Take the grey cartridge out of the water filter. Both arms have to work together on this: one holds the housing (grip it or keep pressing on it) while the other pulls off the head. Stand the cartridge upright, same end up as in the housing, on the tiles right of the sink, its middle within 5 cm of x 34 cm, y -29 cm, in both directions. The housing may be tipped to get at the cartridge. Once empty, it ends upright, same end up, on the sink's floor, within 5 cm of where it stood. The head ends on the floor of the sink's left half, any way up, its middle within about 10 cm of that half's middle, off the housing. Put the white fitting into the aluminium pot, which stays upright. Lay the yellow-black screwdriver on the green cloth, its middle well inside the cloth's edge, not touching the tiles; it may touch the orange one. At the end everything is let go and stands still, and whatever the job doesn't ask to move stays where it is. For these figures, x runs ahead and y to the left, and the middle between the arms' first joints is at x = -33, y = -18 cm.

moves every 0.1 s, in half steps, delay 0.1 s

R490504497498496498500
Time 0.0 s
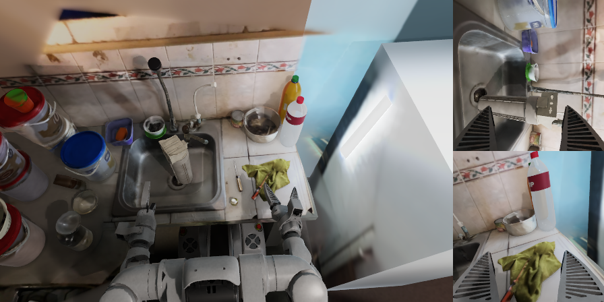C559 R550771373496537593597524495119e551735208 L415769362492535593500406535118e443733199

R482510497494490496500
R469518492491480491492
R455520491489474489492
R445524490487470487489
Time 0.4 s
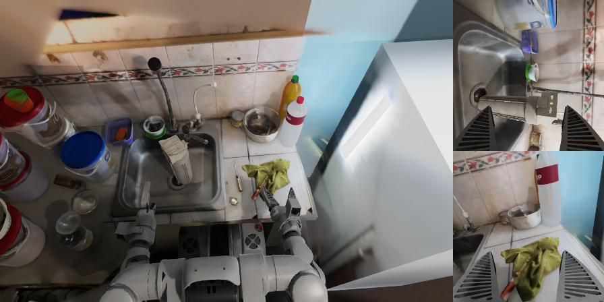C559 R546774371489542590598520503113e555737210 L415769362492535593500406535118e443733199

R439526490485468485493
R437526487485468483489e582538556
R439524490485468483493e583542572
R441524490485466483489
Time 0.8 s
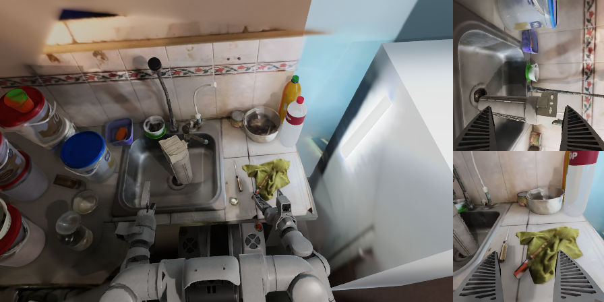C559 R535780368476553581597512522097e568744219 L415769362492535593500406535118e443733199

R444522492487466483493
R446522494487468483489
R448524494487468483493e560546637
R452520499489468483488e560532641
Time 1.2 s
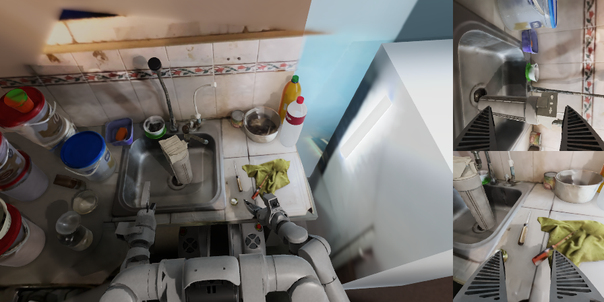C559 R522787364464565567590506543081e579755240 L415769362492535593500406535118e443733199

R464520499491472483492
R474512504495480488500
R479508507497484490495e546484580
R482508503495486492495e557468568
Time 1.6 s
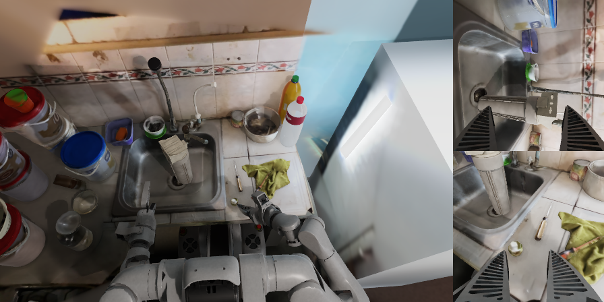C559 R514791363459573555582502558069e587759262 L415769362492535593500406535118e443733199

R486508503497490492500
R490506505498492494500
R490504503498492496500e547456540
R496500504e550448528
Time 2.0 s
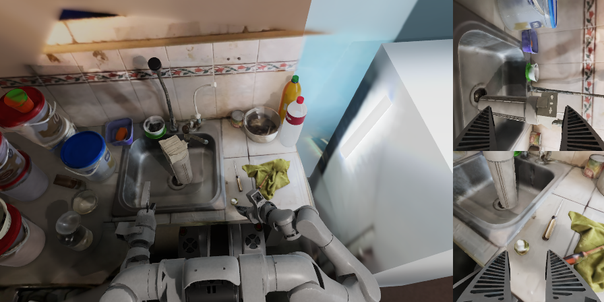C559 R511793362459576550577500563065e595754272 L415769362492535593500406535118e443733199

R496504498496496498500
R493508491494494498500
R492504501498494496500e534456531
R492502503e538448531
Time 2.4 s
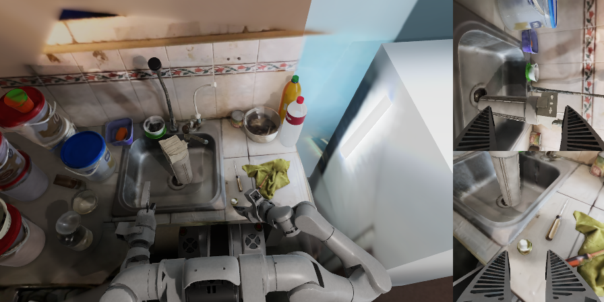C559 R509793362458578547575501566065e602747277 L415769362492535593500406535118e443733199

R494506498498496498500
R496506494
Re505490510
hold
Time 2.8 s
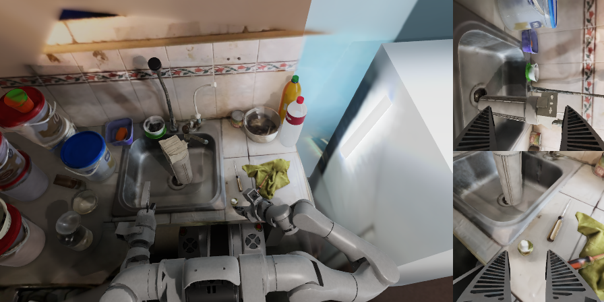C559 R508794362458579546574500568065e606741281 L415769362492535593500406535118e443733199

hold
R498502498
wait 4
R494506504
R489512507
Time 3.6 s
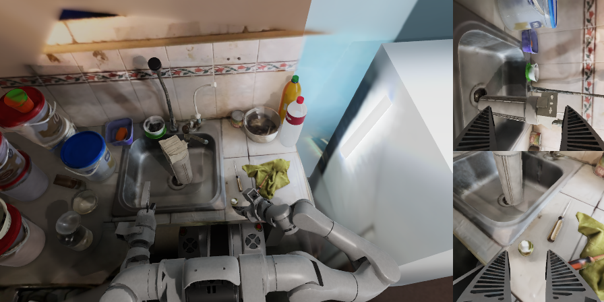C559 R508795362458579545573501568065e606740281 L415769362492535593500406535118e443733199

R488516521
R488522531
R487522535
R487522535
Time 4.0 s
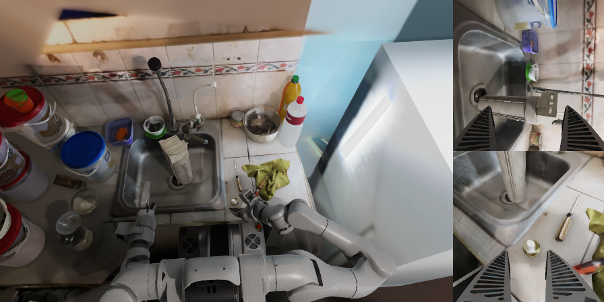C559 R504800362458580543573502568065e605742284 L415769362492535593500406535118e443733199

R492516527
R494512522e495506510
R497510514e499500508
R501504512
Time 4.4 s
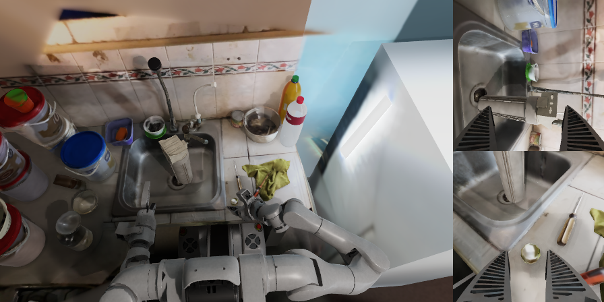C559 R502805366458579544573501568065e603745286 L415769362492535593500406535118e443733199

R503500508502500498460
R502500506502500498460
R504498506502500498479
R504500504502500498494
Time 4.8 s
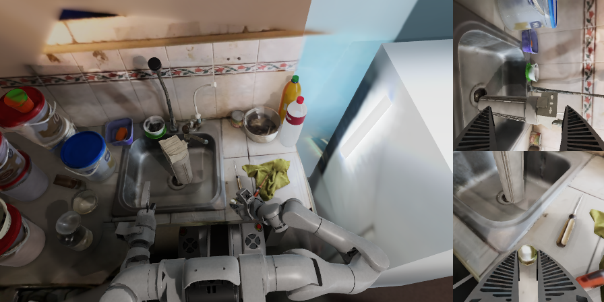C559 R502805366458579545573501568032e603745286 L415769362492535593500406535118e443733199

R504500504500500498494
R504500504500500500494
R502484504500500500504
R502470502
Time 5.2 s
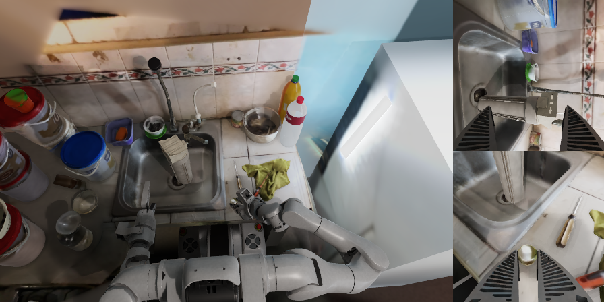C559 R502805366458579544573501568032e603745287 L415769362492535593500406535118e443733199

R500454502
R502448504
R502452506
R502456506
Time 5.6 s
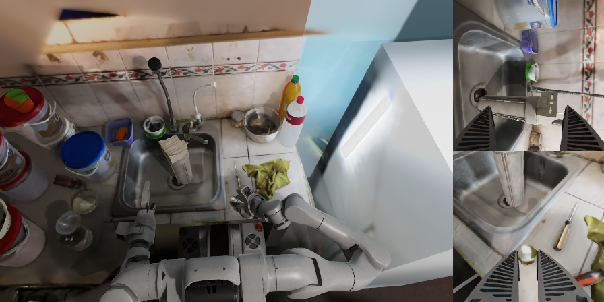C559 R502797366458579544574501568032e604743291 L415769362492535593500406535118e443733199

R500474506
R502488506
Re506490500
hold
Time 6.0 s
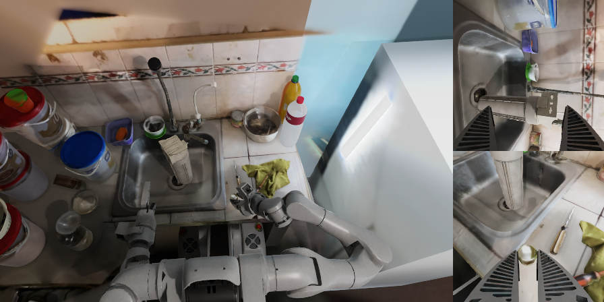C559 R503793367459579545574500568032e605740293 L415769362492535593500406535118e443733199

hold
R496498498
R496498498
hold
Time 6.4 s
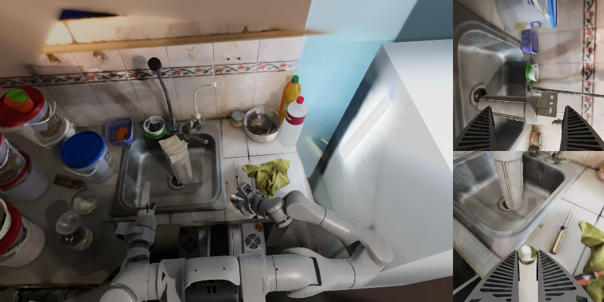C559 R503792367459579545573500568032e605740294 L415769362492535593500406535118e443733199

hold
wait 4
R505494516
R510486531
R518476551
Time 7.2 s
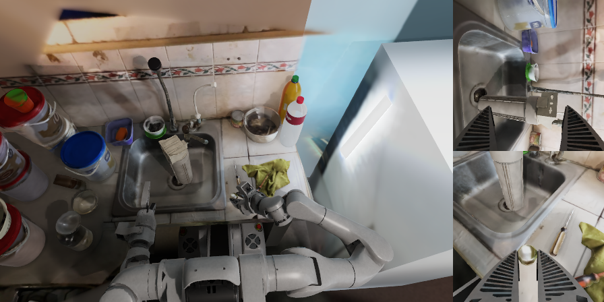C559 R502791369458579544573501568032e605739295 L415769362492535593500406535118e443733199

R522470562
R520472560
R520472560
R521470564502502500500e499478538
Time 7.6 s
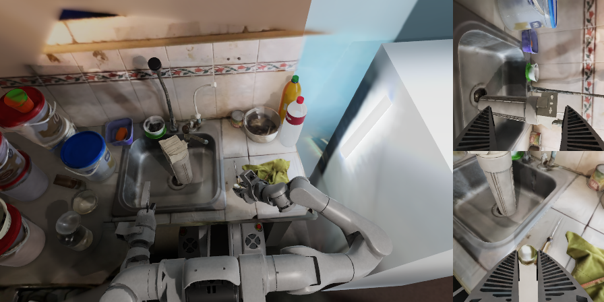C559 R506787379458579544573501568032e605736302 L415769362492535593500406535118e443733199

R523466570e499474542
R518476549
R522480554502508498500
R528484560500512498500
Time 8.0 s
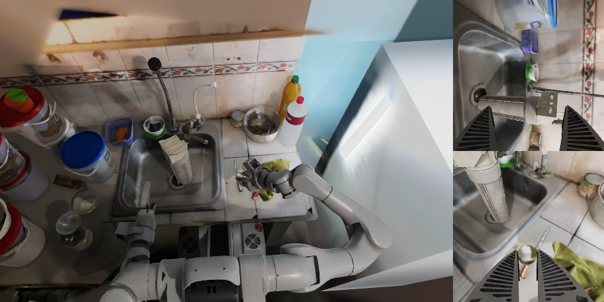C559 R509782389459579545574501567032e604733308 L415769362492535593500406535118e443733199

R531474576500514498500
R518482549500508500500e500480526
R520482552502512500500e503478520
R533488565502520498500
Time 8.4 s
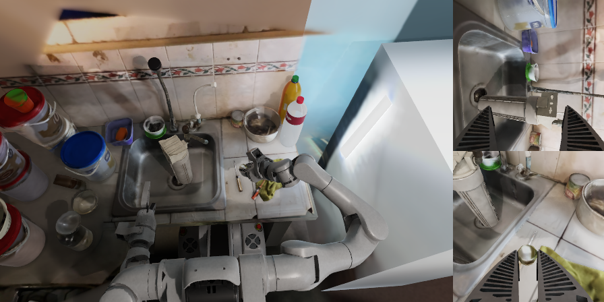C559 R513780399462580547579502561032e602732314 L415769362492535593500406535118e443733199

R537484577500524498500
R518488549500514500500
R520486552502514500500e498480522
R530494560500520500500e496476526
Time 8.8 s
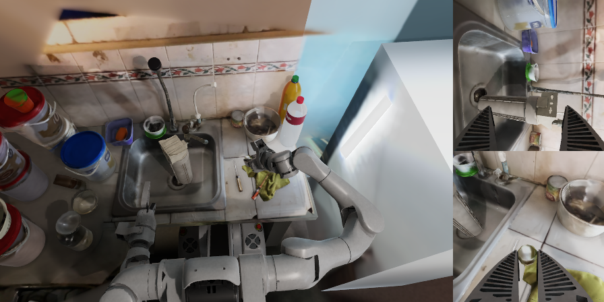C559 R519780409469581550586501551032e600730319 L415769362492535593500406535118e443733199

R540480579502526498500
R524482554502518500500
R516488549500516500500
R526494558498520500500e488480531
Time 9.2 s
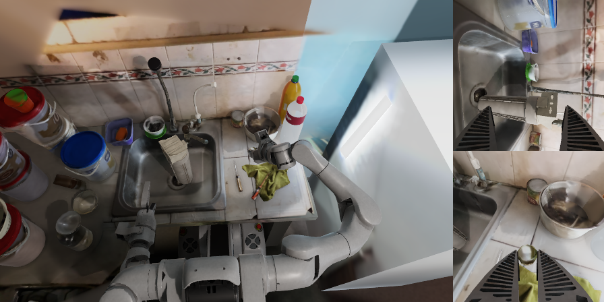C559 R525778420477581554592500539032e598728324 L415769362492535593500406535118e443733199

R531488570498522500500e485472537
R524474556502516500500
R520480556502516500500
R524494560500520500500
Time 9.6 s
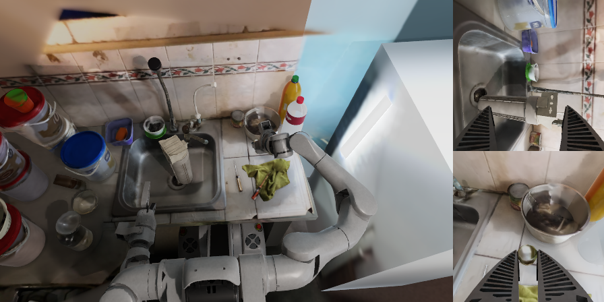C559 R530777431485582555596501526031e595725330 L415769362492535593500406535118e443733199

R529494570500522500500e475478538
R517492545500514500500e492470525
R512482555502510500500
R511492569502512500500
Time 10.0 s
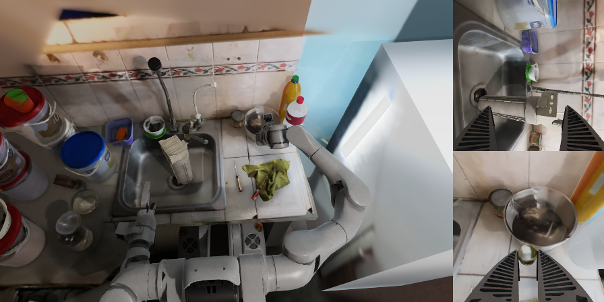C559 R535778441492583555599500515031e591722335 L415769362492535593500406535118e443733199

R513500575500512500500
R503510572500508500500e459480541
R499518572e457478539
R497506574
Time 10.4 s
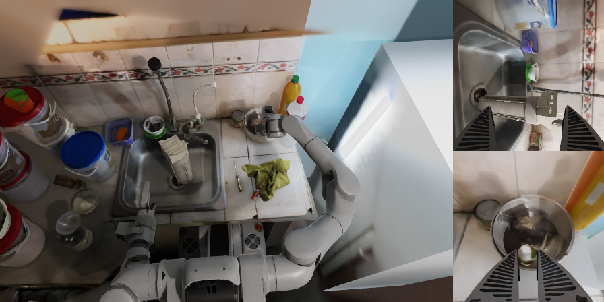C559 R537781454496584555600500508031e584720342 L415769362492535593500406535118e443733199

R495522562
R492544552
R493542538
R492546529
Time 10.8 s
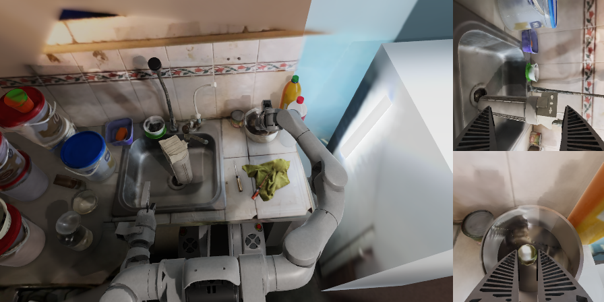C559 R537787466496583556600500508031e575719348 L415769362492535593500406535118e443733199

R496558528
R497548518
R497546508
R497548510
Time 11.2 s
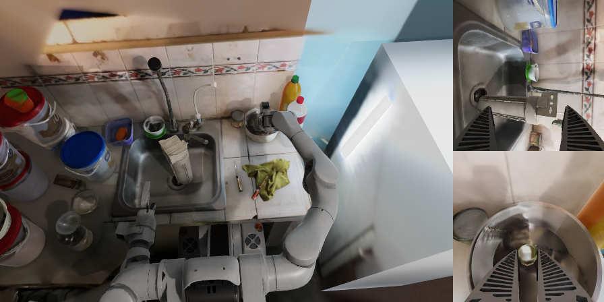C559 R536795471495583556600500508031e570721349 L415769362492535593500406535118e443733199

R500544504
R498530500
R500516498498500500526
R500510498498500500526
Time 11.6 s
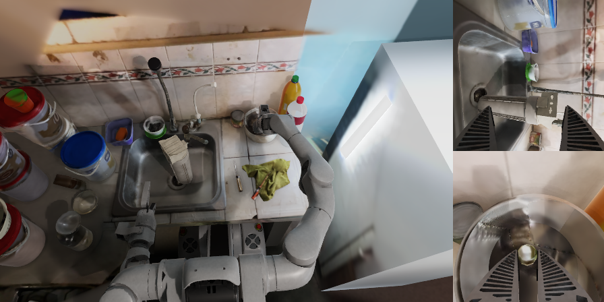C559 R536801472495583556600501508036e568723349 L415769362492535593500406535118e443733199

R502506498500500498516
hold
R504504498
R504506498
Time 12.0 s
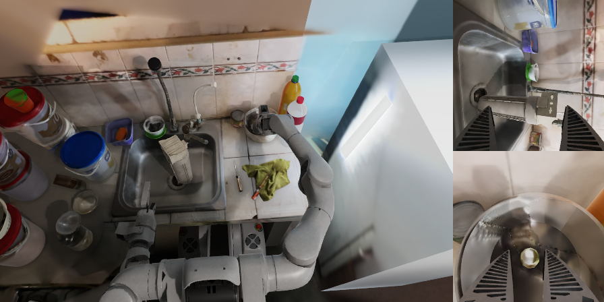C559 R535802472495583556600501508055e567723349 L415769362492535593500406535118e443733199

R504504498
R502486494
R501468488
R500442478
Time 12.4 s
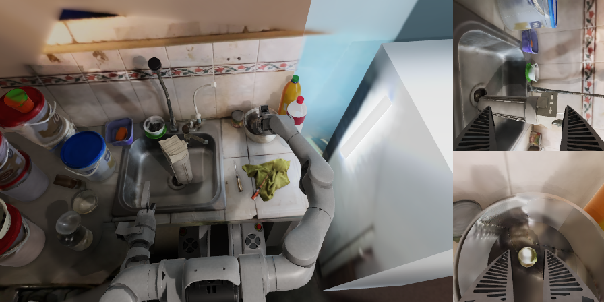C559 R536800471496583556600499507055e568723349 L415769362492535593500406535118e443733199

R502422474
R502410474e526484496
R502408472e522482496
R500440472
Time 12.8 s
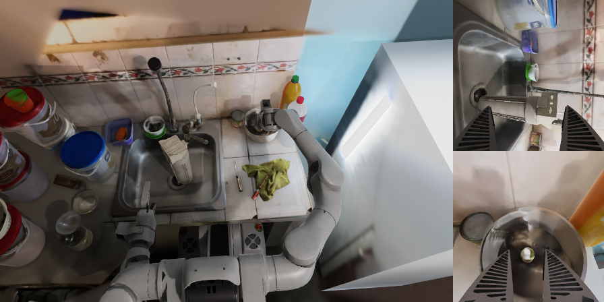C559 R536785466496583556600500507055e574720348 L415769362492535593500406535118e443733199

R501456480
R501470492
R498484498
R496494500
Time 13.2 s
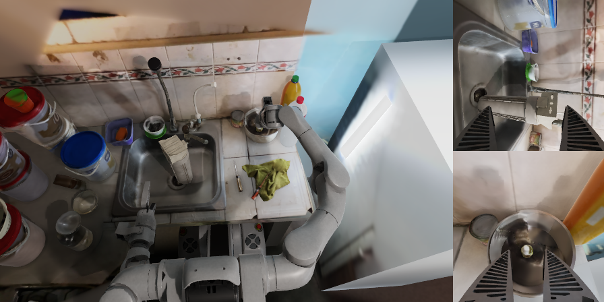C559 R537778463496583556600499507055e576718348 L415769362492535593500406535118e443733199

R496494500
R496494500
R496494500
R496494500
R498496500
hold
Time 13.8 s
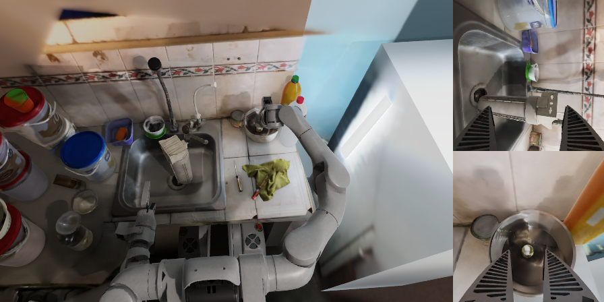C559 R536778463496583556600500507055e577718347 L415769362492535593500406535118e443733199

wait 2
R498500496500494498500
R499500492500488496500
R501500486501478490500
R499502480501472486500
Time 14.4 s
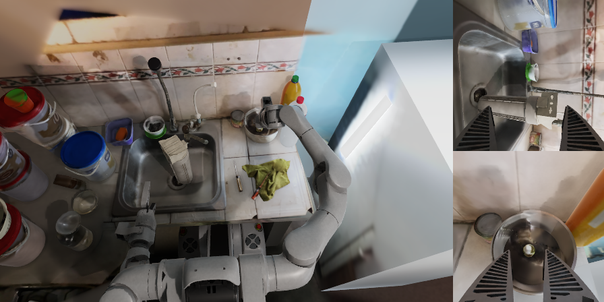C559 R536777462494583556599498514055e578717347 L415769362492535593500406535118e443733199

R498502478503468484500
R498502476503464482500
R500502472501464482500e531472488
R500500472501464482500e533466488
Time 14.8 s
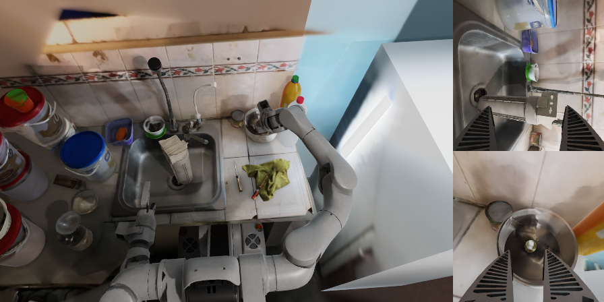C559 R535778457490583555592487536055e582715345 L415769362492535593500406535118e443733199

R499488480505464482500
R497490480503464482500
R498498474501464482500
R498496474503464484500
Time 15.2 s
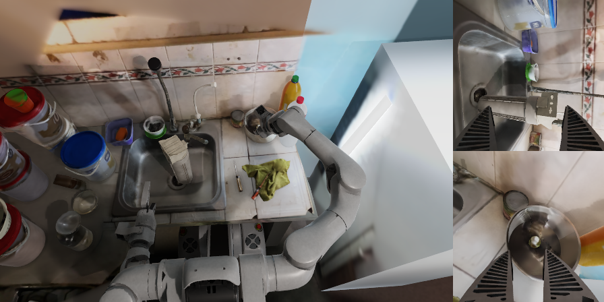C559 R534778452487584553577475558055e588710343 L415769362492535593500406535118e443733199

R496494476503464484500
R496494478503462484500
R494492477503462484500e525466482
R494490477505464484500
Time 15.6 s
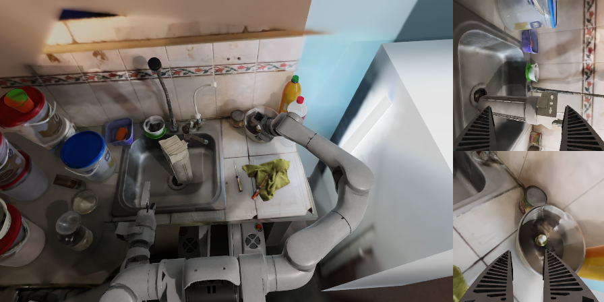C559 R534779446483585550556467576055e593705340 L415769362492535593500406535118e443733199

R491484481505464484500
R491490479503462484500
R494492477503462484500
R494492477503462484500
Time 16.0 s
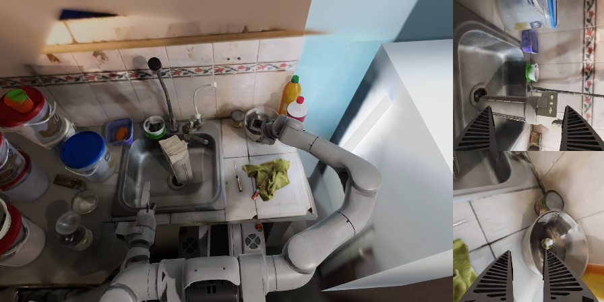C559 R533778441481586547530460586055e597700336 L415769362492535593500406535118e443733199

R492494475503462484500
R492496475503464484500
R492498473503464484500
R492500471503462482500
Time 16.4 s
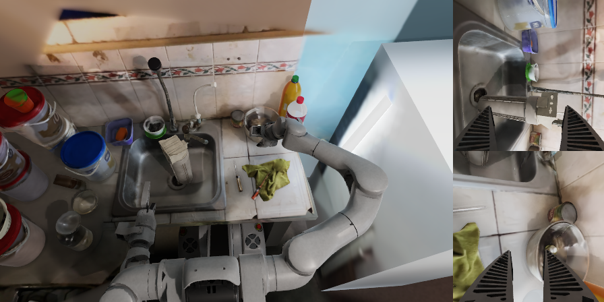C559 R531777436479588544503456590055e600698333 L415769362492535593500406535118e443733199

R486504467503462482500
R483508465503462484500
R481512462501462484500e505508492
R481514461501462482500e502508496
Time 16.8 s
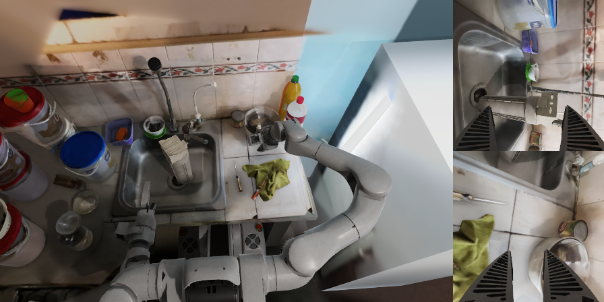C559 R529778430479589540474455585055e602696331 L415769362492535593500406535118e443733199

R479524456499462482500
R481526455499462482500
R479518458501462482500
R479516458503462482500
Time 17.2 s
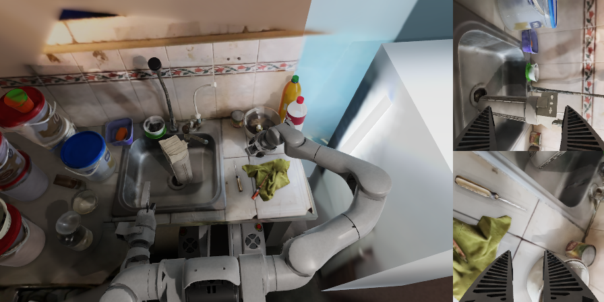C559 R525781422480591536448459575055e602697331 L415769362492535593500406535118e443733199

R479516458503462482500
R479516458501462482500
R479516458501462480500
R481516459501460480500
